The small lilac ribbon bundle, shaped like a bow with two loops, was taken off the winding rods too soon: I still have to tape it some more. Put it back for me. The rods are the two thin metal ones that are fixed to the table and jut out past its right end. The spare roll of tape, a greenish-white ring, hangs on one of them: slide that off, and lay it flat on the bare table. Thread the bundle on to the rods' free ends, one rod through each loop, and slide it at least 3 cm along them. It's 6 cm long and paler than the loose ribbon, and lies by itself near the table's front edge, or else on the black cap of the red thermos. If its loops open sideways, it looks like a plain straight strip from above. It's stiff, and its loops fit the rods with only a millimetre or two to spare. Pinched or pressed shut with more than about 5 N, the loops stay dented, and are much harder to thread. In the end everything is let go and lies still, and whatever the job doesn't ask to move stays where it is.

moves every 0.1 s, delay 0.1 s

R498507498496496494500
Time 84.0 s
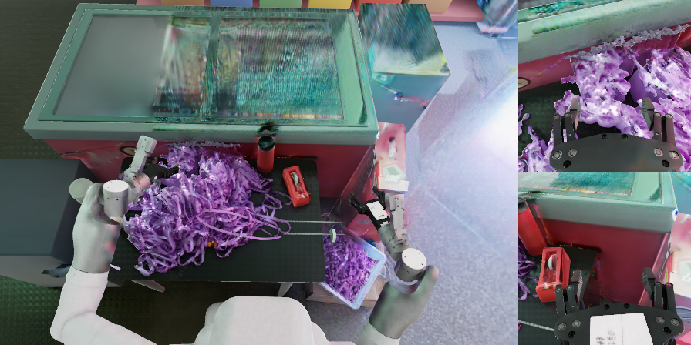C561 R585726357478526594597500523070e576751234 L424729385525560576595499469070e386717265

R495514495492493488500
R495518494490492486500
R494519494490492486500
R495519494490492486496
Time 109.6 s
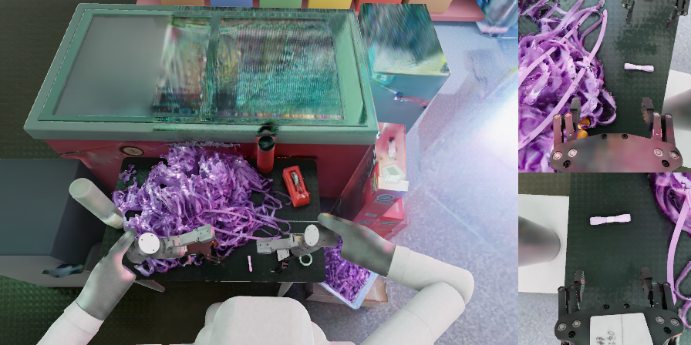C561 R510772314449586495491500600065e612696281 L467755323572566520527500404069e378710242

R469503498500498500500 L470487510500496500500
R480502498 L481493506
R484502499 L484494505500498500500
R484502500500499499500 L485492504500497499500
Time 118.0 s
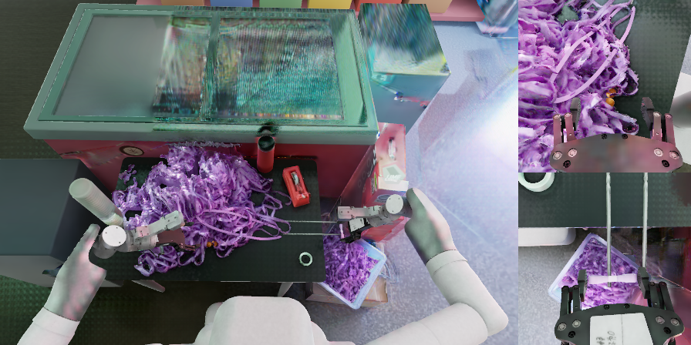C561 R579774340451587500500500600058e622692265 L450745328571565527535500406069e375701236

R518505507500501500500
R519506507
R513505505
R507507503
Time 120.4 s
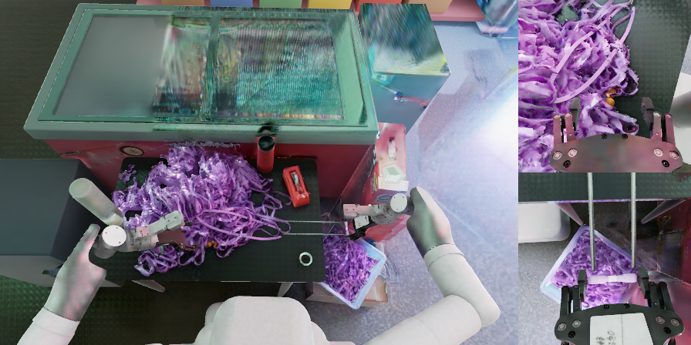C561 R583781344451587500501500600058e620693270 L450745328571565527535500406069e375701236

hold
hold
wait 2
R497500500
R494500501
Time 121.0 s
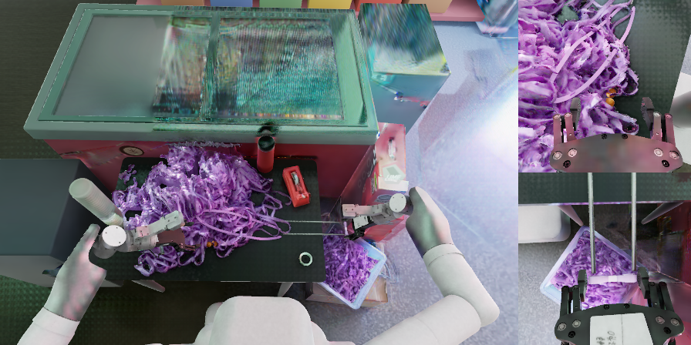C561 R582781344451587500501500600058e620693270 L450745328571565527535500406069e375701236

R494499500
R496499500
hold
hold
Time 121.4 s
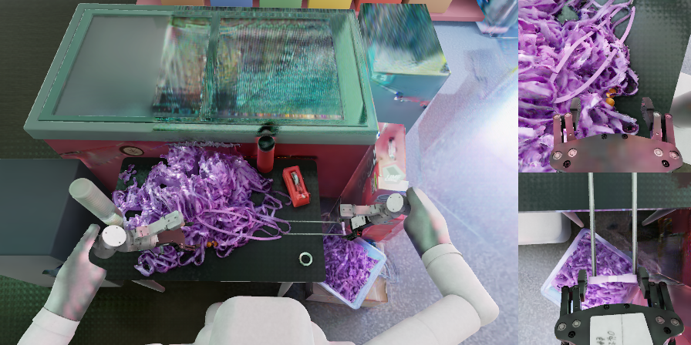C561 R581781344450587500501501600058e620693270 L450745328571565527535500406069e375701236

hold
R496499501
R492499501
R487500501
R485500501
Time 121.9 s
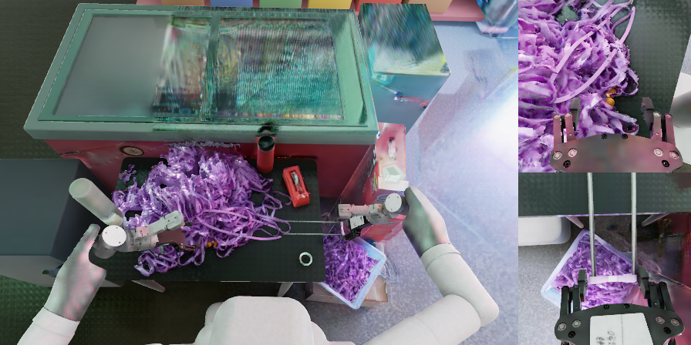C561 R577781344451587500502501600058e620693270 L450745328571565527535500406069e375701236

R487500500
R490499500
R491499500
R492499501
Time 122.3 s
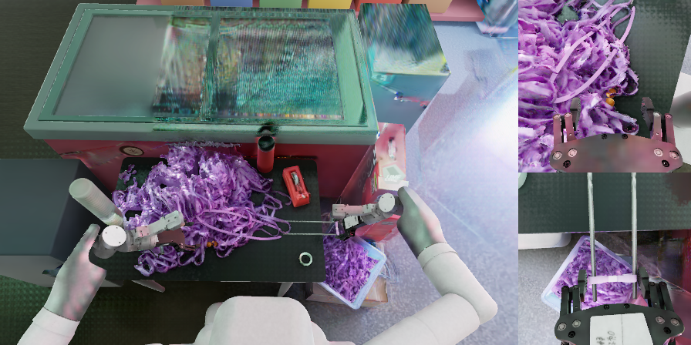C561 R573781344451587500501501600058e619693271 L450745328571565527535500406069e375701236

R492500501
R492500501
R492500500
R494499500
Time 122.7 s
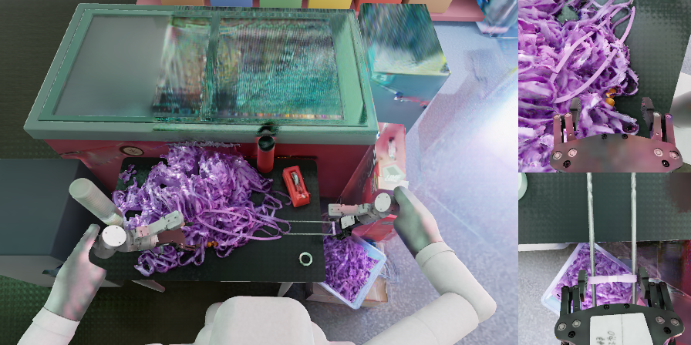C561 R571781344451587500501500600058e619693271 L450745328571565527535500406069e375701236

R497499500e500495502
Re500495502
hold
hold
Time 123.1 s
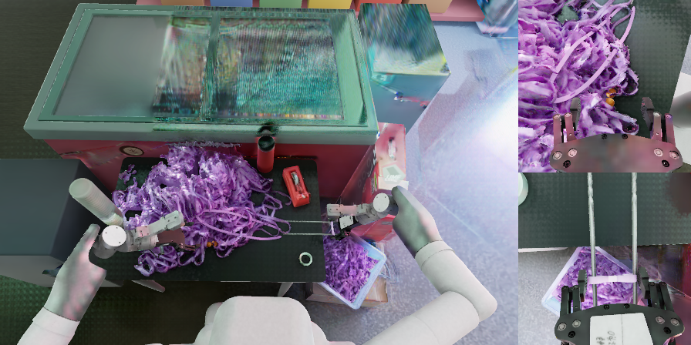C561 R570781344451587500501501600058e619692272 L450745328571565527535500406069e375701236

hold
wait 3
R500500500500501500514
R500500500500501500509
R501500500500501500506
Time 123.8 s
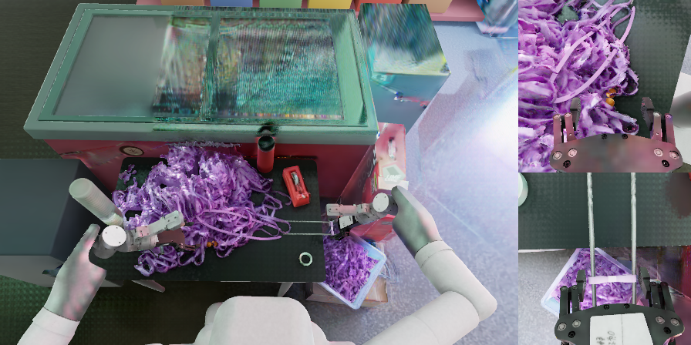C561 R570781344450587500501500600066e619692272 L450745328571565527535500406069e375701236

hold
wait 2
R501489499
R501478499
R504467500
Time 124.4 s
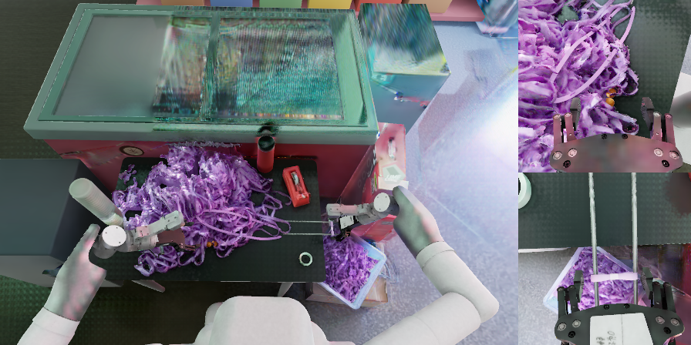C561 R570777343451587500502501600067e620690270 L450745328571565527535500406069e375701236

R506463499
R511458497
R513454495
R509471499
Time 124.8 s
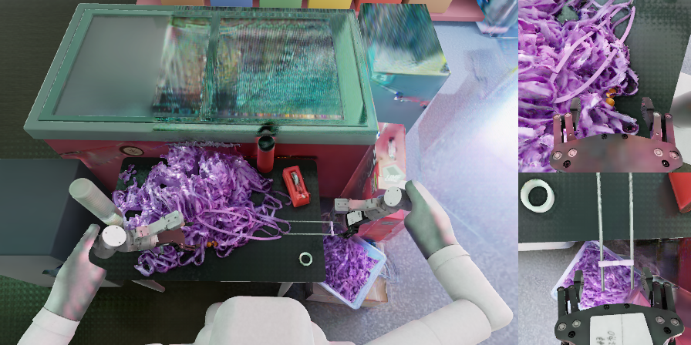C561 R575760341451587500502501600067e622686266 L450745328571565527535500406069e375701236

R502489502
hold
hold
hold
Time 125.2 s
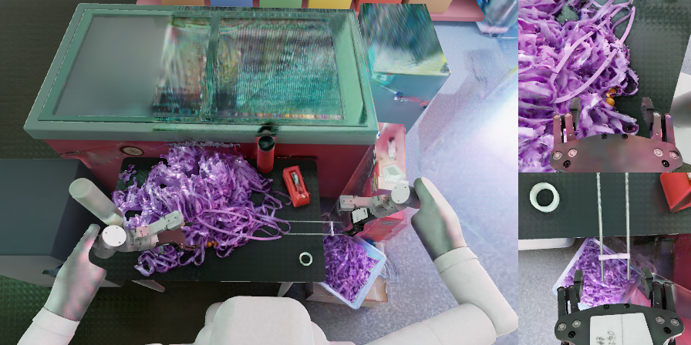C561 R575758342450587501502500600067e623685264 L450745328571565527535500406069e375701236

hold
hold
hold
hold
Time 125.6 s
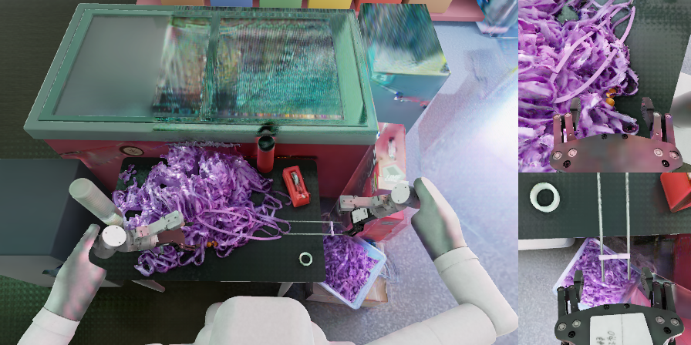C561 R575758341450587501502500600067e623685264 L450745328571565527535500406069e375701236

hold
hold
hold
hold
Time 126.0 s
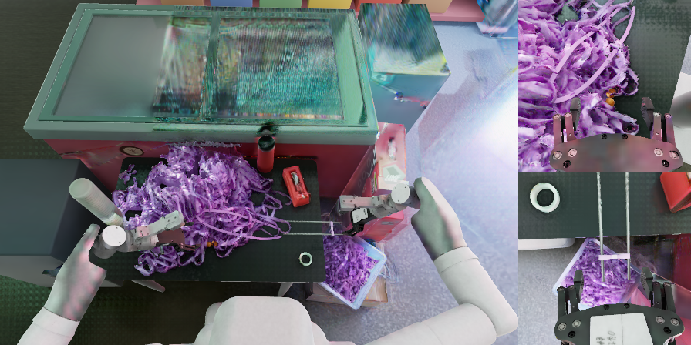C561 R575758341450587501502500600067e623685264 L450745328571565527535500406069e375701236

hold
hold
hold
hold
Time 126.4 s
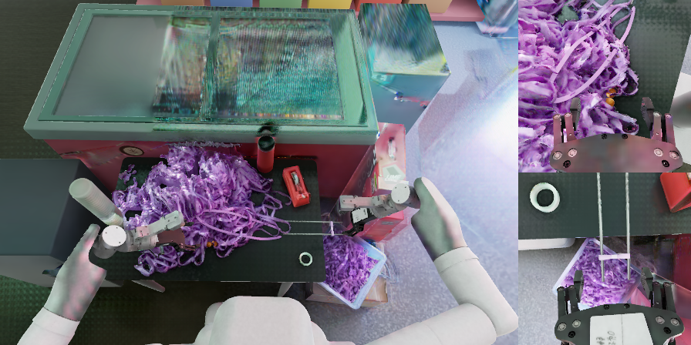C561 R575758341450587501502500600067e623685264 L450745328571565527535500406069e375701236

done
